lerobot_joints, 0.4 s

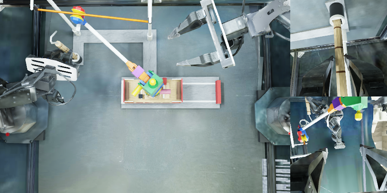R joints -45 -10 17 -112 -60 -83, 147 -57 342, -26 88 -39, -96 -27 3, 57. L joints 19 -26 58 51 47 88, 205 272 127, 65 -13 -75, 20 98 0, 15. Camera -3 4 857, 8 2 -100, 1 -100 -2
{"right_j1.pos": -44.8, "right_j2.pos": -10.4, "right_j3.pos": 16.9, "right_j4.pos": -111.7, "right_j5.pos": -60.1, "right_j6.pos": -83.2, "right_grip.pos": 99, "left_j1.pos": 18.7, "left_j2.pos": -25.9, "left_j3.pos": 57.7, "left_j4.pos": 51.0, "left_j5.pos": 47.0, "left_j6.pos": 88.0, "left_grip.pos": 27}

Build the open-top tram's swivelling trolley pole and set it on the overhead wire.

{"right_j1.pos": -44.8, "right_j2.pos": -10.4, "right_j3.pos": 16.9, "right_j4.pos": -111.7, "right_j5.pos": -60.1, "right_j6.pos": -83.2, "right_grip.pos": 99, "left_j1.pos": 18.9, "left_j2.pos": -24.6, "left_j3.pos": 59.1, "left_j4.pos": 52.9, "left_j5.pos": 45.1, "left_j6.pos": 85.5, "left_grip.pos": 0}
